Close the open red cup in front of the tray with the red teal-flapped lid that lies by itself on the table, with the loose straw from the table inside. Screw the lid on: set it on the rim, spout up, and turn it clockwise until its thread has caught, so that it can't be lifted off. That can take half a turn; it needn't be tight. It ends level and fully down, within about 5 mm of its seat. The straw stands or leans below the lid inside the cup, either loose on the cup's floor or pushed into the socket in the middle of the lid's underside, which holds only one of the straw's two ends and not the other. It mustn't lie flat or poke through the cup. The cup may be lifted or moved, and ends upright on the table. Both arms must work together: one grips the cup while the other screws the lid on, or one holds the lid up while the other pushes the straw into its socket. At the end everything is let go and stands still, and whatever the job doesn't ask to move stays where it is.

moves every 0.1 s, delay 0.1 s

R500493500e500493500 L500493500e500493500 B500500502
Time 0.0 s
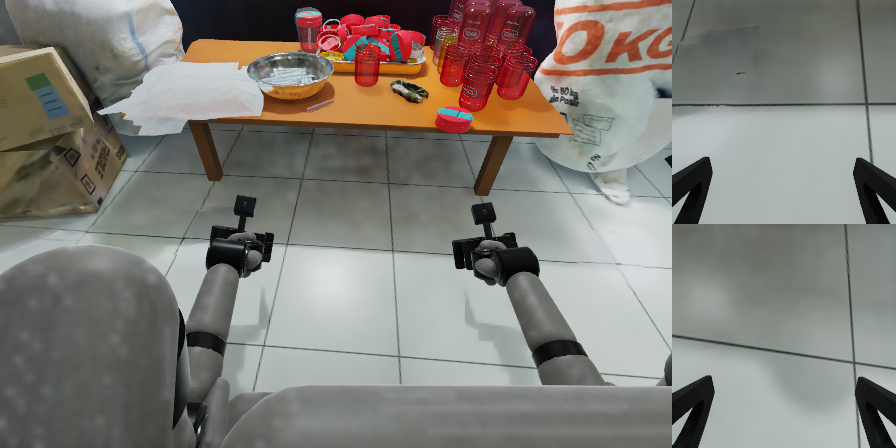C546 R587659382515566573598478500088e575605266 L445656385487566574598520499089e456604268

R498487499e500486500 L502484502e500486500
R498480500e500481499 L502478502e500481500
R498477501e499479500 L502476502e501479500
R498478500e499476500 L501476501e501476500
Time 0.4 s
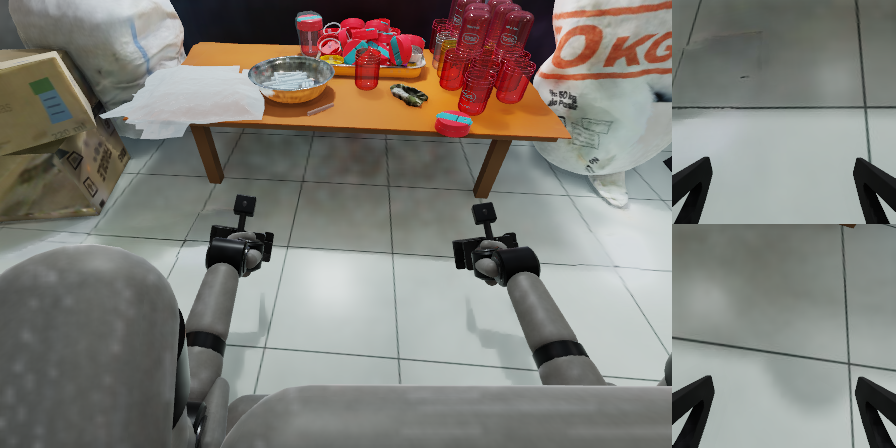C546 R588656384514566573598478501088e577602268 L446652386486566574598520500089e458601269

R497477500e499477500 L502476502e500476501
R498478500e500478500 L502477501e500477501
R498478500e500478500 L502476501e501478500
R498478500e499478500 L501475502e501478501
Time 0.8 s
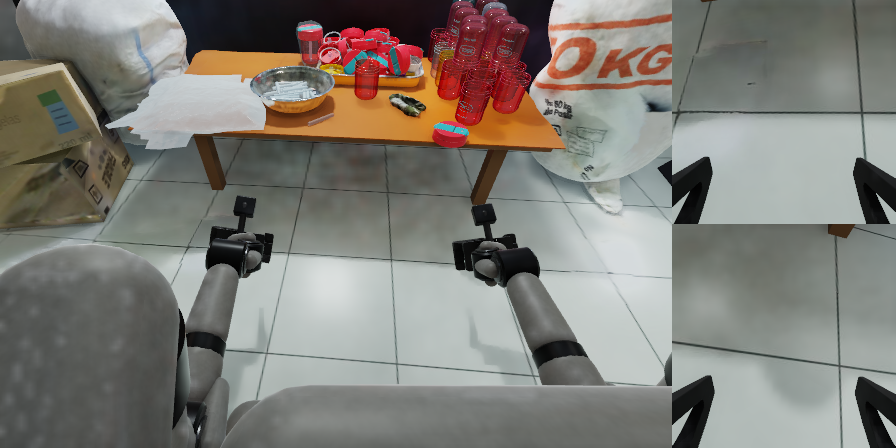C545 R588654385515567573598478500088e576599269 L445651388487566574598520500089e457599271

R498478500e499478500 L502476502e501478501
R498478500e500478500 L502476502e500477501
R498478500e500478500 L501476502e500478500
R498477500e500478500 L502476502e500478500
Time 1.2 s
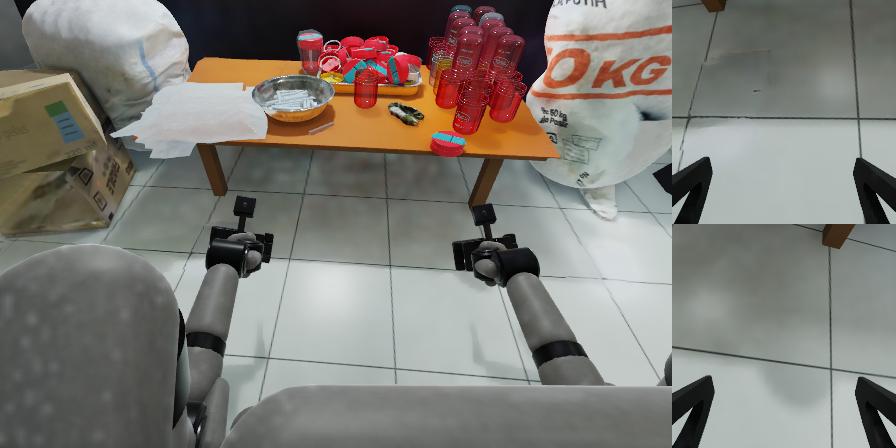C546 R588659382515567573598478500088e576604266 L446655385487566574598520499089e457603268

R498477500e499478500 L502476502e501478500
R498478500e499477500 L502476502e501477500
R498478500e500477500 L502475502e500477500
R498477501e500478500 L501475502e500477500
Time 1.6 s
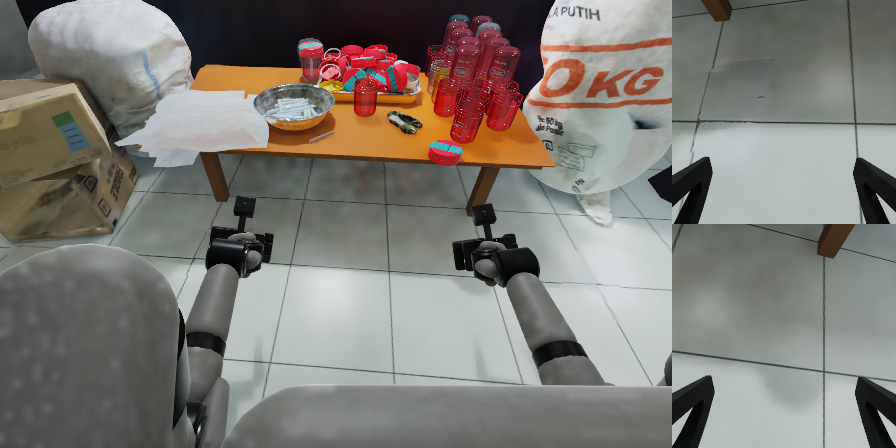C546 R588657383515567573598478500088e575602267 L445654386487566574598520499089e456602269

R498478500e500478500 L502476502e500478500
R498478500e500478500 L502476502e500478500
R498478500e500478500 L502475502e500477500
R498477500e499478500 L502475502e501477500
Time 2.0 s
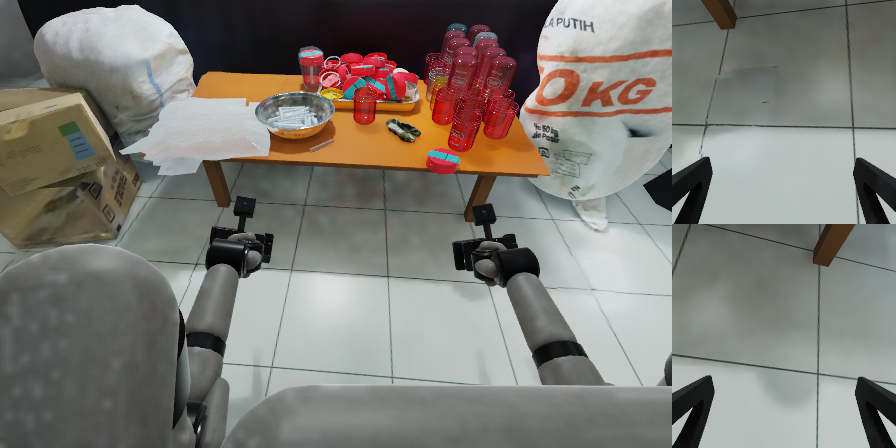C546 R587660386515567573598478500088e575605270 L445657389487566574598520499089e456605272

R498477500e499478500 L502476502e501477500
R498482500e500482500 L502480502e500481500
R498489500e500489500 L502486502e500489500
R498494500e499494500 L502493502e501494500
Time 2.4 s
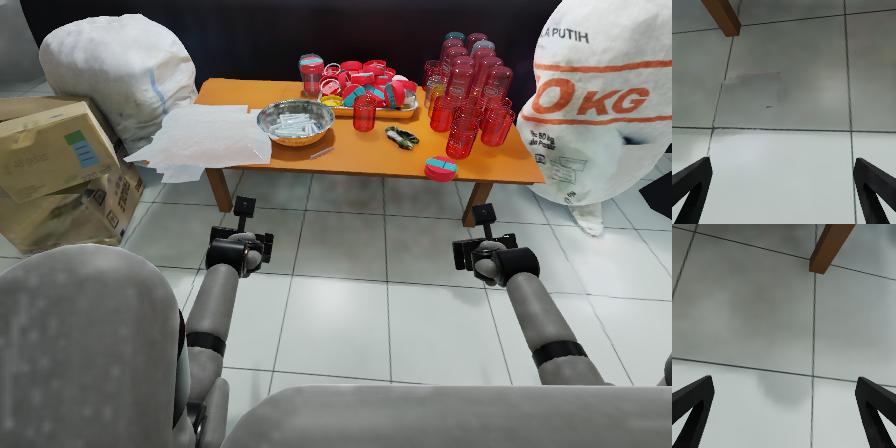C546 R592655378516567573598478499088e578601262 L449652382488566574598520498089e459601265

R499498499e499496500 L501496501e501496500
R498498500e499496500 L501497501e501496500
R498499500e499496500 L502497501e501496501
L502496501
L501497501
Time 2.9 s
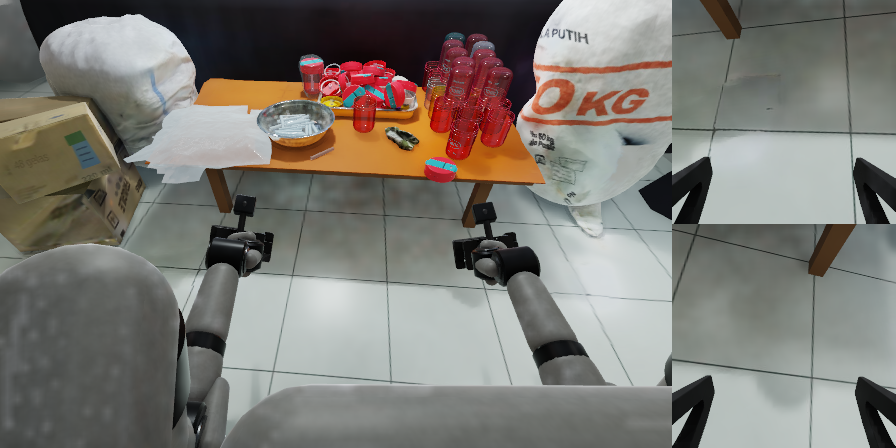C546 R592655378516566573598478499088e578601262 L449652383488566574598520498089e459601265

L500498501
hold
hold
R490495494498492500460 L501494497501501499500
R480492488497484501460 L503489494502502498500
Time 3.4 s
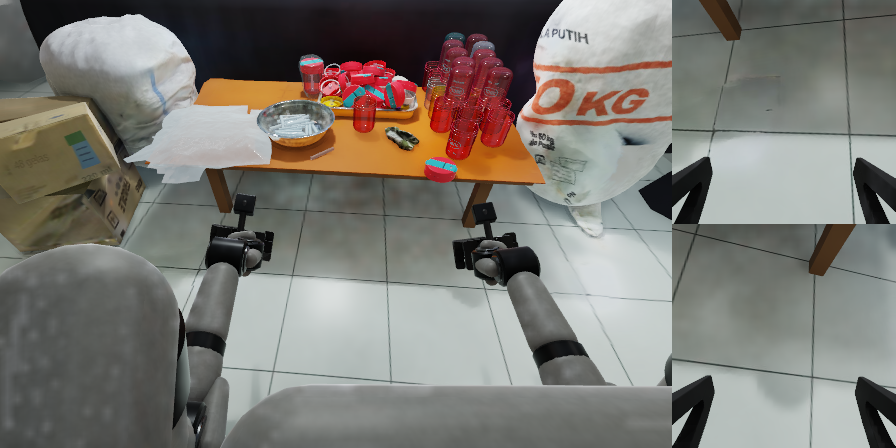C546 R591655378514567573598478501082e579601261 L449651383488565575598520498089e459601264

R477490486496481501460 L504488492502503498500
R479495482495481501475 L504492490501503498500
R477493483495481501491 L504492490501503497500
R478491484495481501500 L504490491502503497500
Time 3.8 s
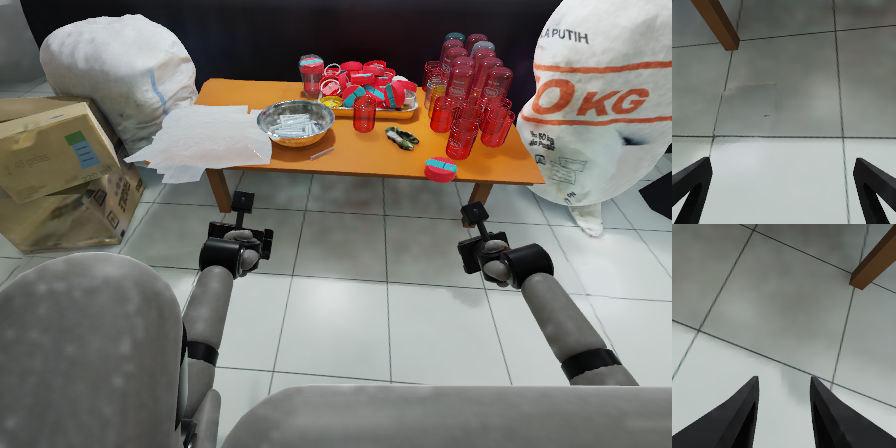C546 R581651373495570571595480526030e588599256 L451646381491563577598518496089e457602260

R477491484496480501500 L504490492502503497500
R478491485496480501500 L504491491501503497500
R478490485496481501500 L504491491501504497500
R477487487497481501500 L504490491502504497500
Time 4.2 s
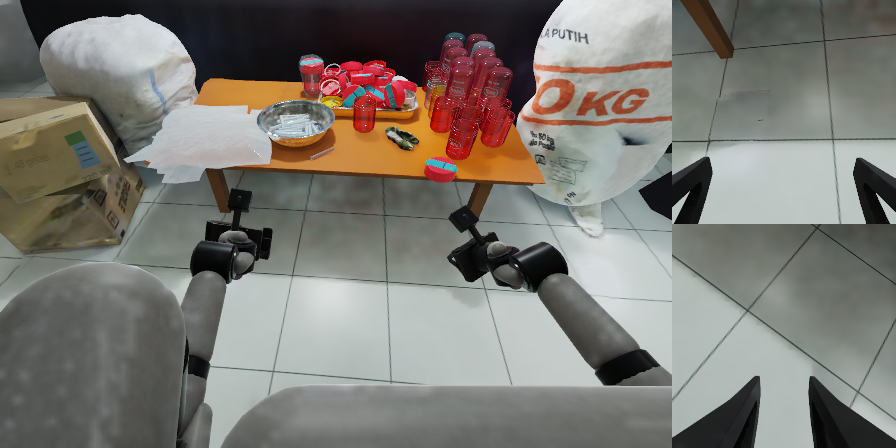C546 R572649366476575561584485552030e598594254 L452641378496560580599515493089e455603256

R477486488497480501500 L504490491502503497500
R477488487496480501500 L505490491502503497500
R477487487497480501500 L505490491501503498500
R476486487497480501500 L504490491501503498500
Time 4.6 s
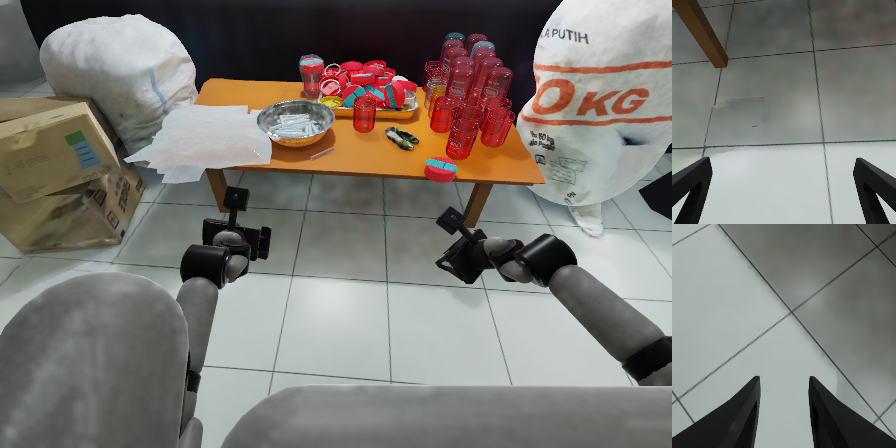C546 R563646361461578550570490571030e604588255 L453637375500558582599513491089e454603252

R475487486497480500500 L505490492502504497500
R475485486499480500500 L504490492502504497500
R473484485500480500500 L505490491501503497500
R473485483499480499500 L505489491502503497500
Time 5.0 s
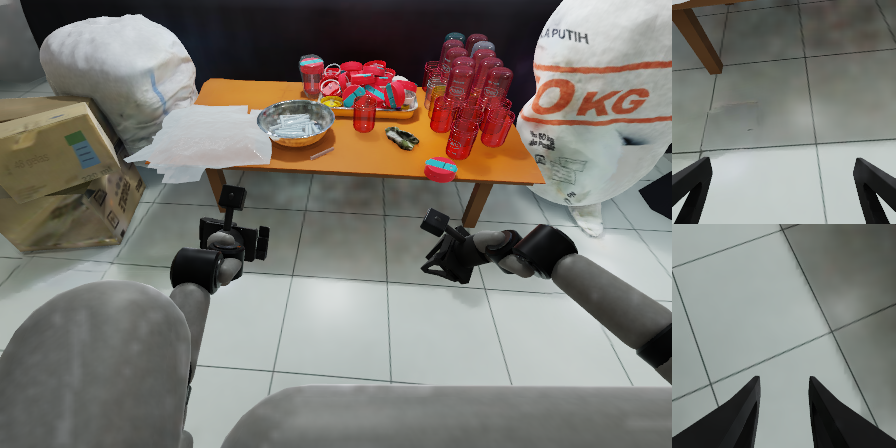C546 R551641354447578531545495589030e609581259 L454632372505555583599510487089e452603248

R471485483500481500500 L505489492502504497500
R471483484501481500500 L504491492501503498500
R481488489501487499500 L504493495501502498500
R480489489502488499500 L504493495501503498500
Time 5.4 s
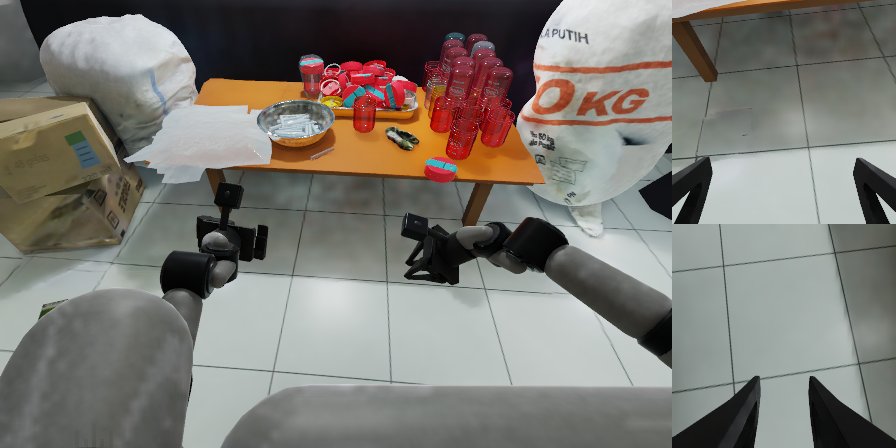C546 R539637346440579516522497598030e610577262 L456627370509553585598508485089e451603244

R476488486502485499500 L504493493501503498500
R476488486501486500500 L504493494501503498500
R477486489503488500500 L504494494501503498500
R473486486503486500500 L503492494501502498500
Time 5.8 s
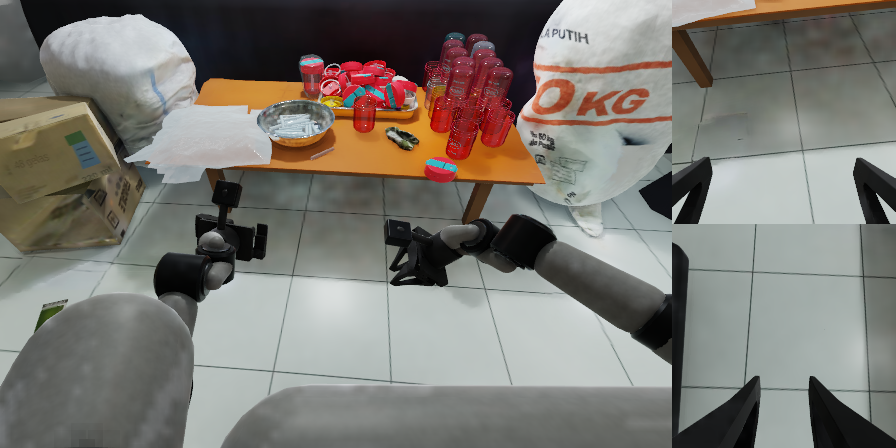C546 R531634341439579507505495600030e609576264 L457625368512551585598506482089e451604242

R471486484502486501500 L504492494501502498500
R473485486503487500500 L504493494501503498500
R472485485504486500500 L504494494501503498500
R471485484504486501500 L504493494502503498500
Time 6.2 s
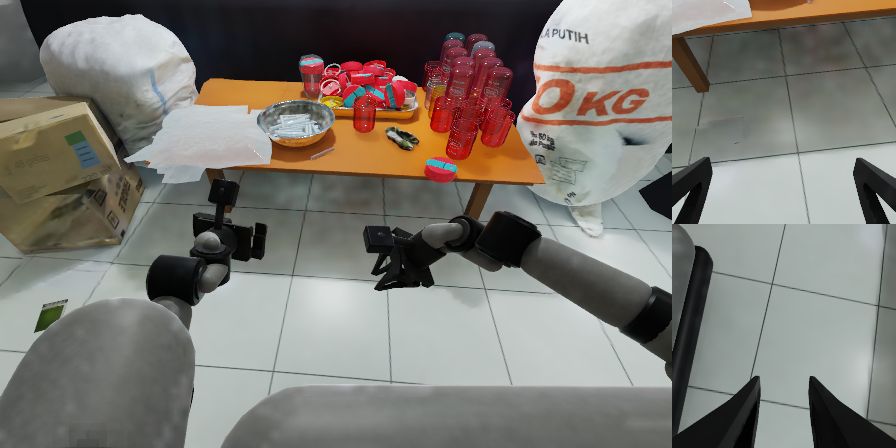C546 R521630335439579498488493599030e608575267 L457622366515549586598505480089e451604240

R472485486504486500500 L505492494502503498500
R471485484504486500500 L503491494501502498500
R471484485504486500500 L504491495501503498500
R471485485504486500500 L504491495502503498500e492495494
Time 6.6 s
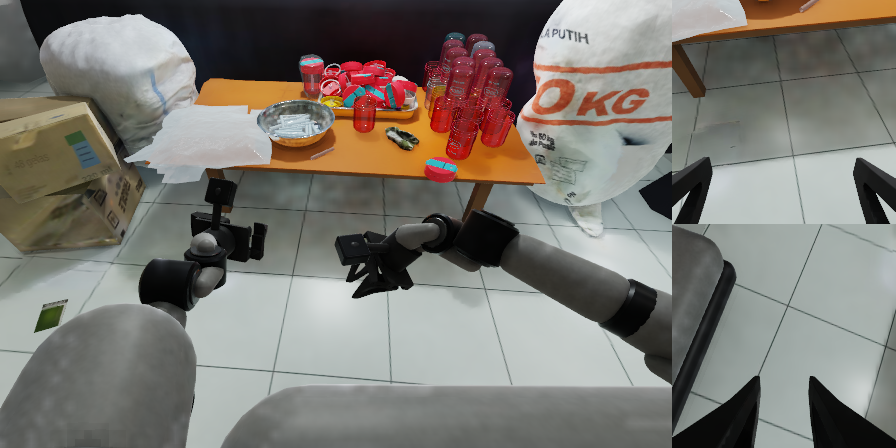C546 R509625328440579490470489595030e605575271 L458618364518546587597503478089e450603238

R472485485505486500500 L504493494501503498500e492495493
R473486486504487500500 L502493494
R484491492503492500500 L501495497501501500500
R487492495503494500500 L502497497
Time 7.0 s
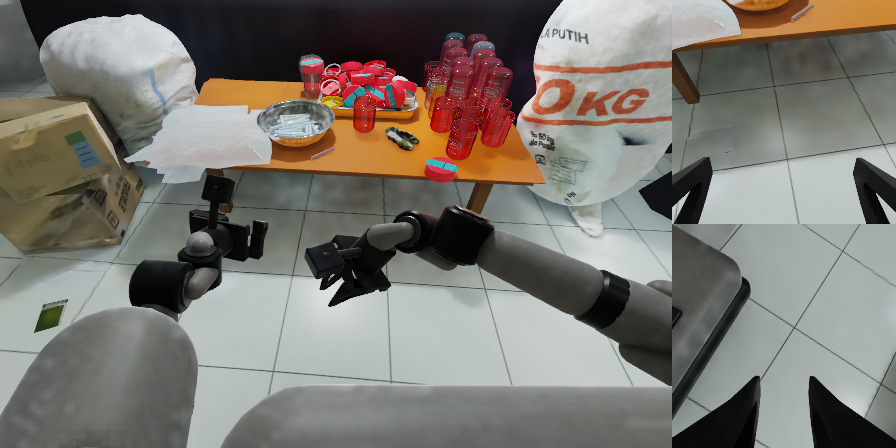C546 R499621322442580484454485588030e601575275 L460615363521545587597502475089e448603236

R488494493502494499500 L500497496501501499500
R486493492502493500500 L501495497
R489493496502494500500 L503496497e493495497
R492496497501495499500 L504497497e491494498
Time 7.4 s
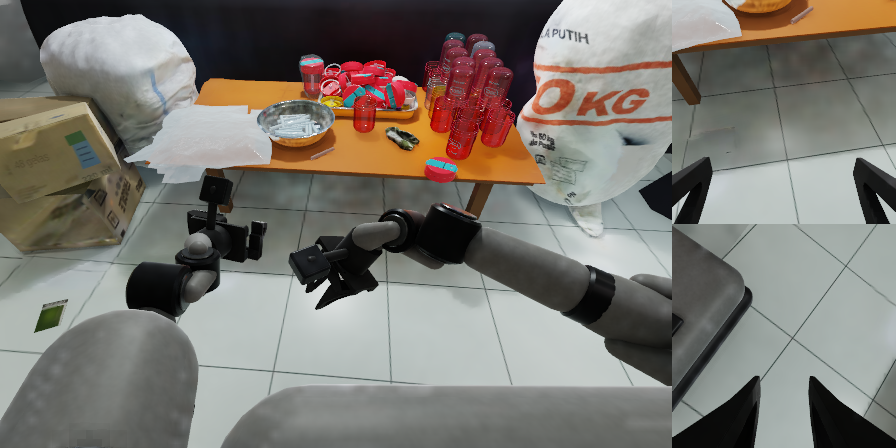C546 R494619319443580481448483584030e598575278 L460615362522544587597501475089e448602235

R493496496501496499500 L500497498501501500500
R493496497502496500500 L500497499
R494496497502496500500 L500497498
R494496497502496500500 L501497498
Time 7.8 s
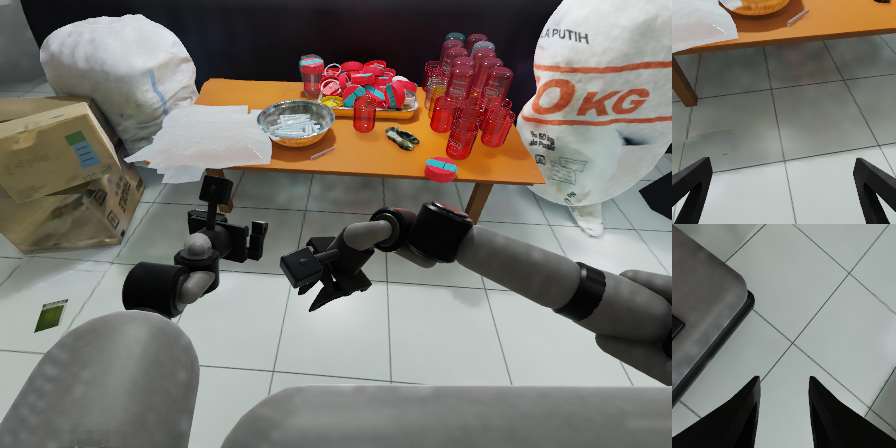C546 R491618317444580479444482581030e597575279 L460614361523543587597501474089e446601235

R495497498501497499500 L501497498
R497498499 L501498499
Le495496499
Le495496499
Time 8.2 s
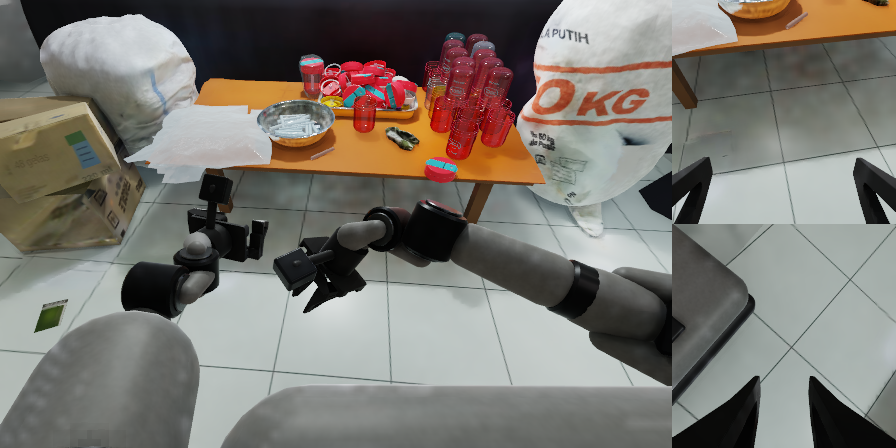C546 R490617316444580478442481579030e595575280 L461613361523543587596501474089e446601234

hold
hold
hold
hold
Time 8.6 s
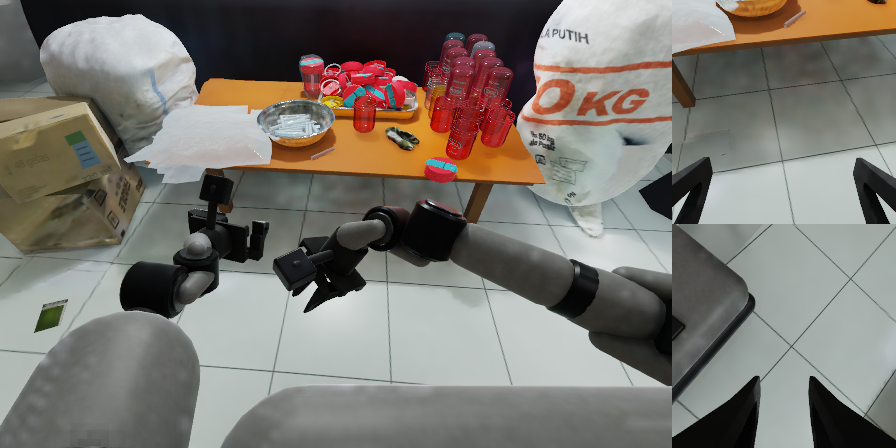C546 R490617317445580478442481579030e595575280 L461613361524543587596501473089e445601234

hold
B505499499
B510499500
B515498500
B518498500
B519497500
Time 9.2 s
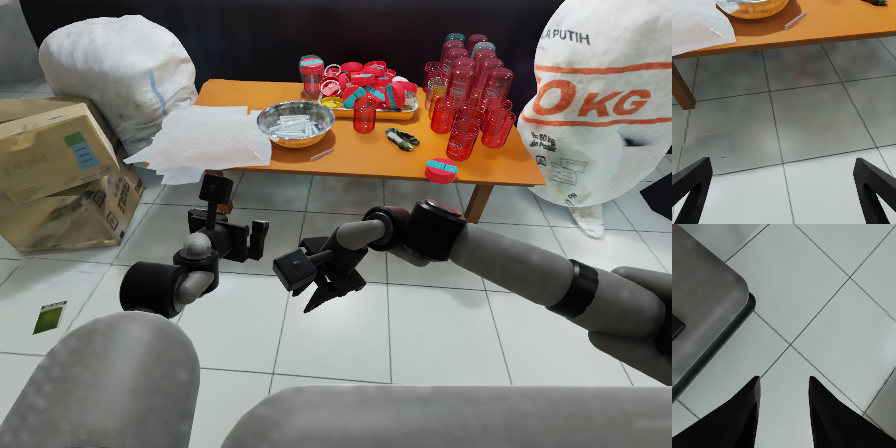C546 R485618320445581478441481579030e591576285 L456614364523543587597501474089e441602238

B519497500
B519497500
B519497500
B519497500
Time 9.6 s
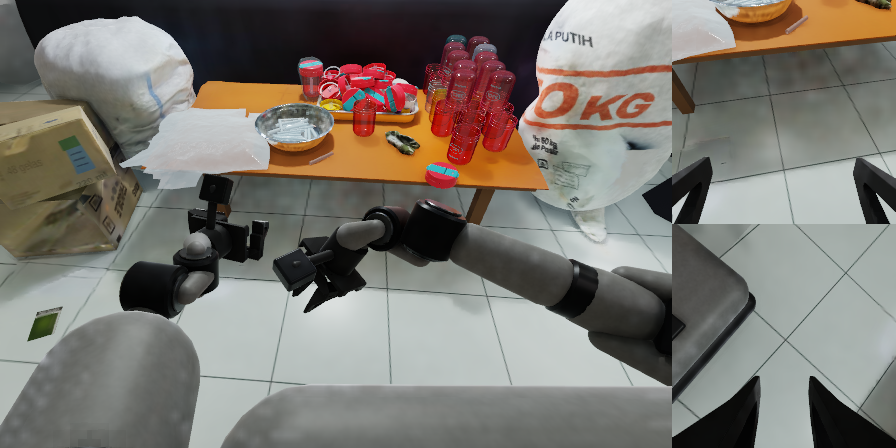C546 R488622318445581478442481579030e594580282 L459618362524543587596501473089e443605236

B519498500
B519498500
B519498500
B519497500
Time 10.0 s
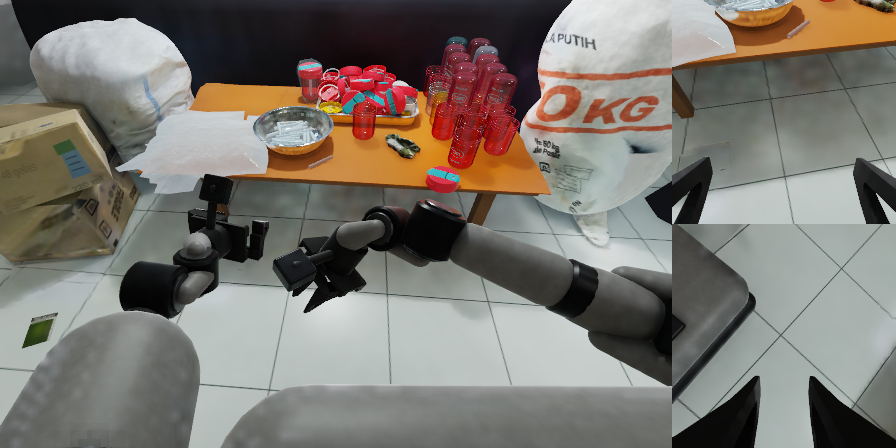C546 R486620320445581478441481578030e592578285 L457616364523543587597501474089e442604237

B519497500
B519497500
B519497500
B519497500
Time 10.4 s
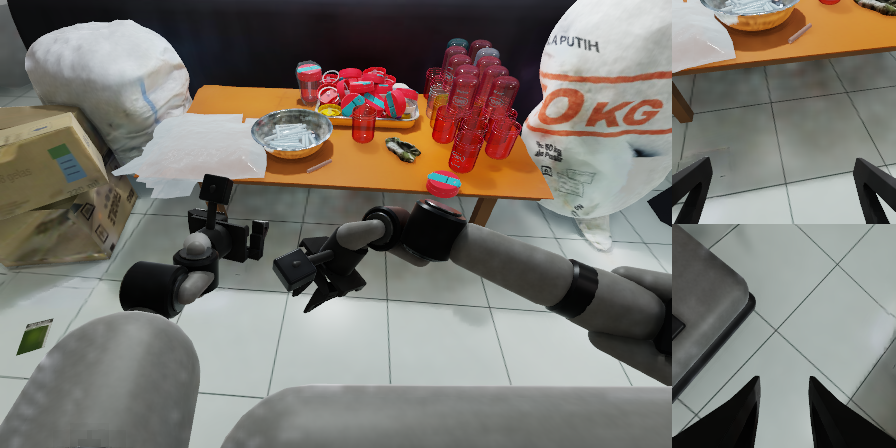C546 R486618320445581478440481578030e592576286 L457614364522543588597501475089e442602238

B519497500
B519497500
B519497500
B519497500
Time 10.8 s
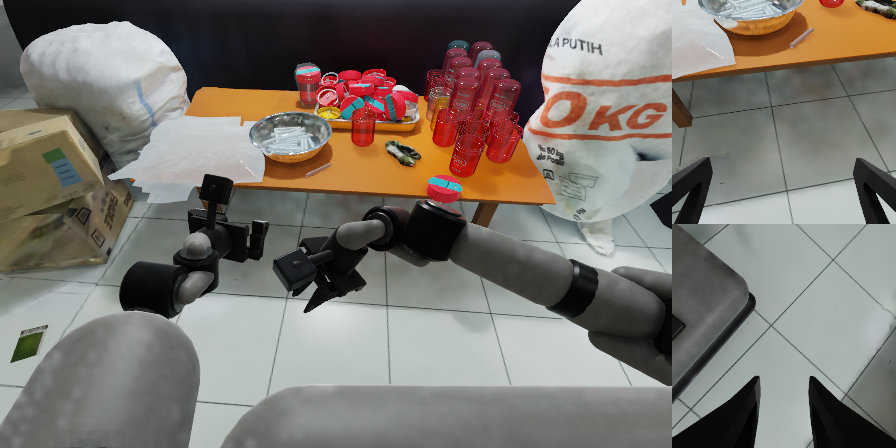C545 R491620320445581477440481578030e597578285 L461616363522543588597501475089e447603237

B519497500
B519498500
B519498500
B519498500
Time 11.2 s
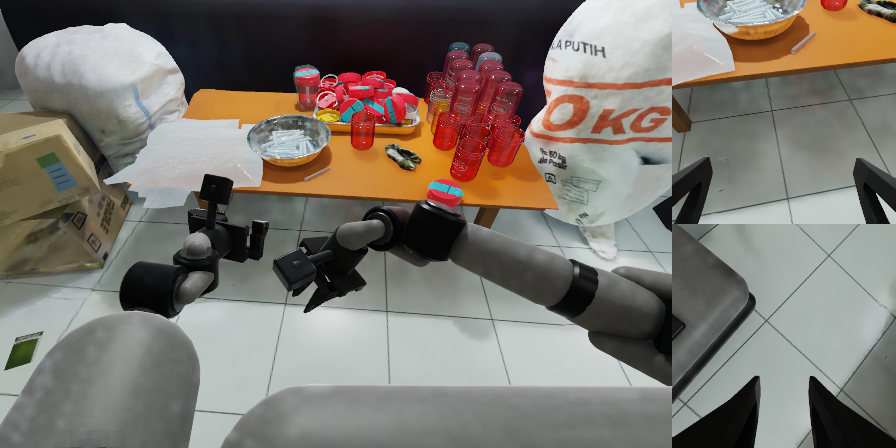C546 R488616322445581477440481578030e594574287 L458612366522543588597501475089e444600239

B519497500
B519497500
B519497500
B519497500
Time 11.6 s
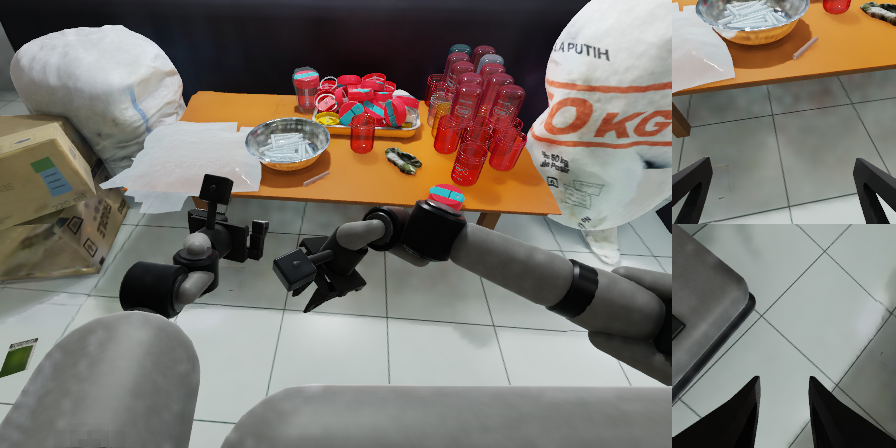C545 R487618321445581478442481579030e592577285 L458615365524543587596501473089e442602239

B519497500
B519497500
B520497500
B520497500
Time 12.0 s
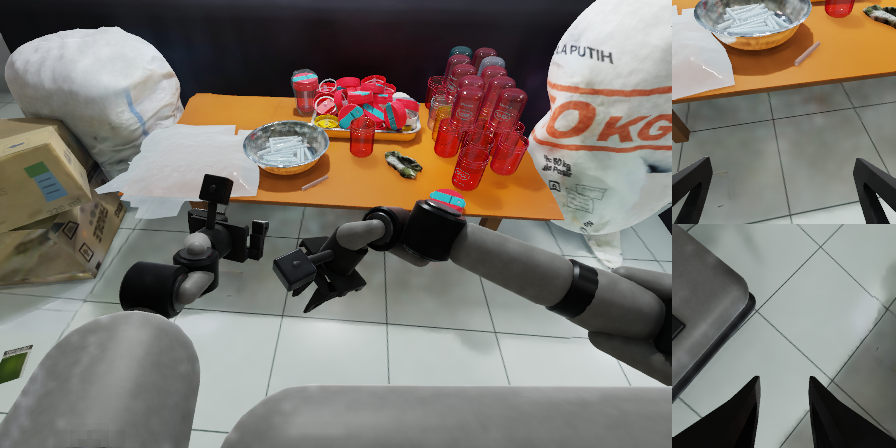C546 R487618321445581477440481578030e593576286 L457614364522543588597501475089e443602238

B520497500
B519497500
B519498500
B519498500
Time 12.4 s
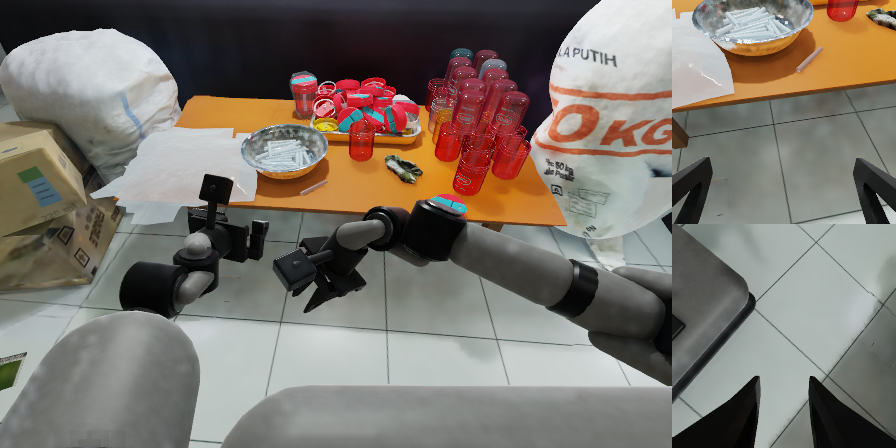C546 R486618320445581478441481579030e592576284 L457614364523543587597501474089e442602237

B519498500
B519497500
B519497500
B519497500
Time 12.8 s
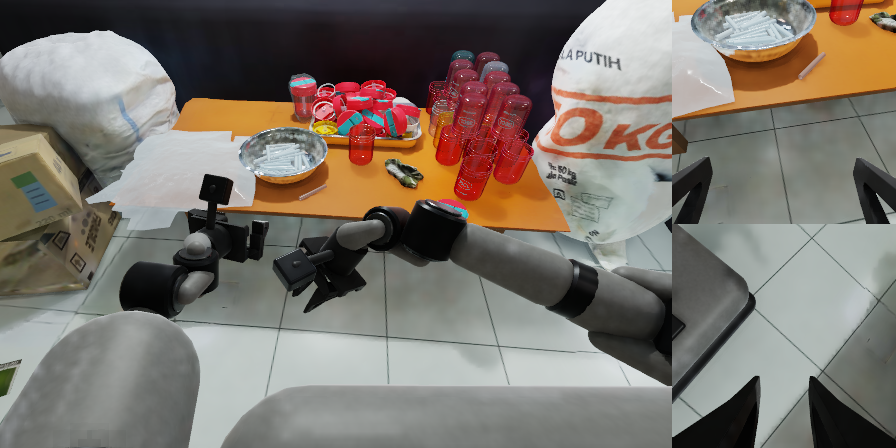C546 R487621318446581477439481577030e593579285 L456617362521543588597501476089e444605235

B519497500
B519497500
B519497500
B519497500
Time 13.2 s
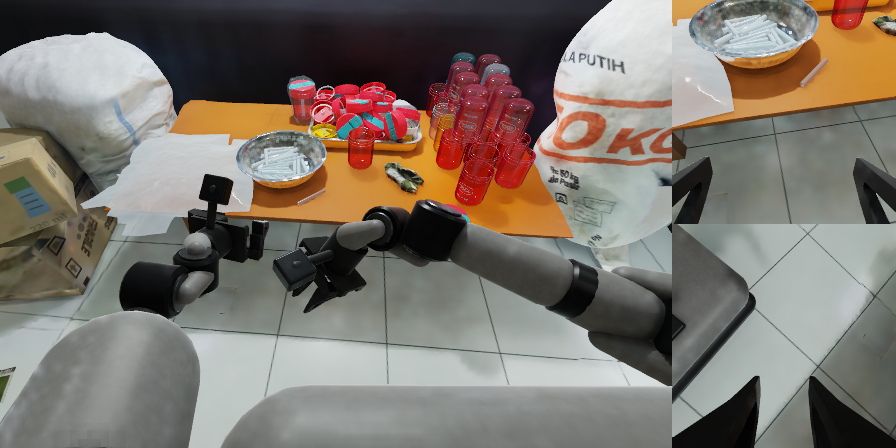C546 R485619321445581478441481578030e591577286 L456615365523543587597501474089e441603238

B519497500
B519498500
B519498500
B519498500
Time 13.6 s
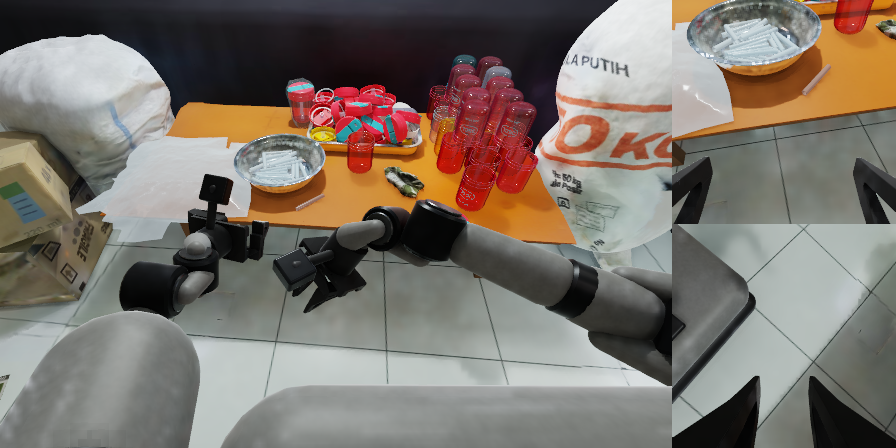C546 R485622317445581478441481579030e590580281 L455618361523543587596501474089e440606234

B519497500
B519497500
B519497500
B519497500
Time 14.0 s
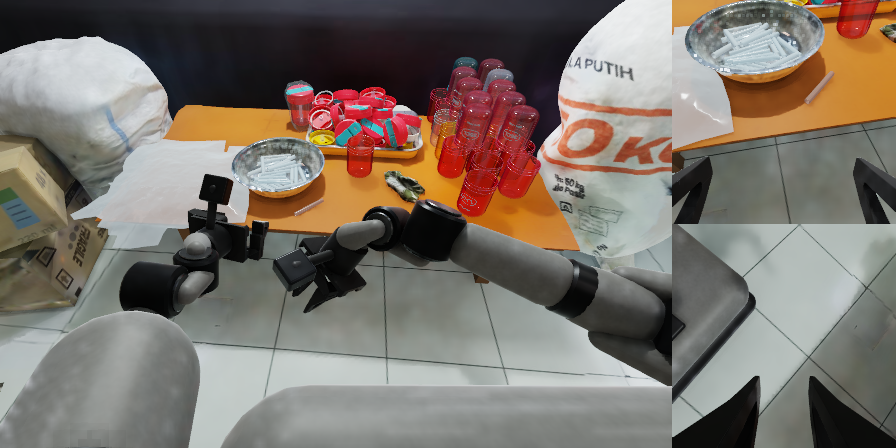C546 R484621319445581478441481579030e590579283 L455617363523543587597501474089e440604236

B519497500
B519497500
B519497500
B519497500
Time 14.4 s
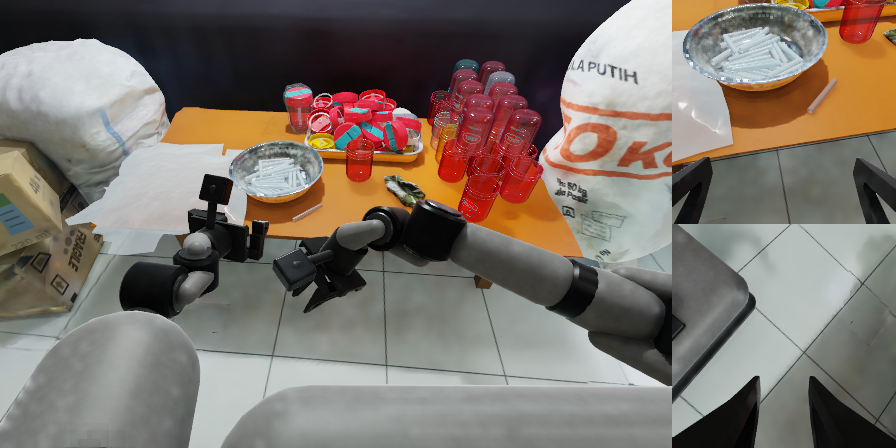C546 R486620319445581478442481579030e591578283 L457616364524543587596501473089e441604237

B520497500
B520497500
B520498500
B519498500
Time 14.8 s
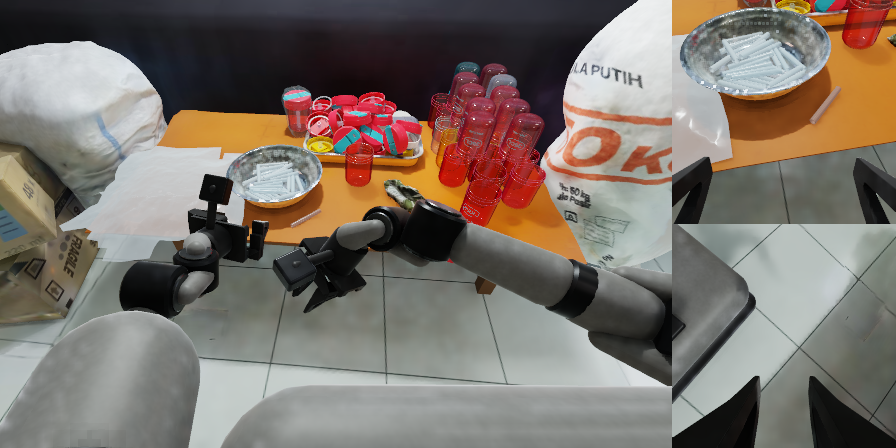C547 R484619319445581477440481578030e590577284 L455615363522543588597501475089e440602236

B519498500
B519497500
B519497500
B519497500
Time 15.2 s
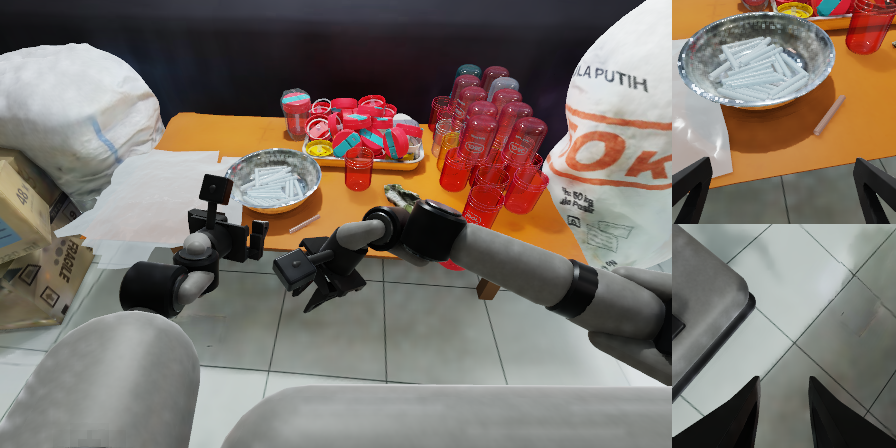C546 R485618320445581477440481578030e591576285 L456614364522543588597501475089e441602237

B519497500
B519497500
B519497500
B519497500
